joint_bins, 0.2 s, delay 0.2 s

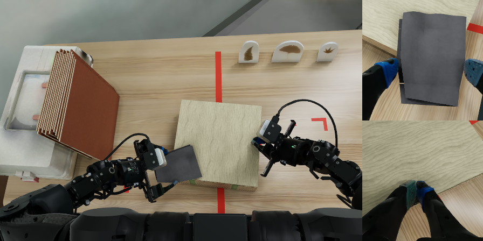R joints 18 49 -59 79 31 23 0, 275 -103 86, 41 65 -64, 85 -52 1, 0. L joints -17 -63 69 87 -25 -23 -12, 205 127 90, 27 -71 -65, -95 -32 -3, 83. Camera 1 5 928, 37 10 -92, 2 -99 -11

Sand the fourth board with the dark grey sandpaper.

134 130 119 127 130 126 132 0 129 139 129 132 129 135 138 134
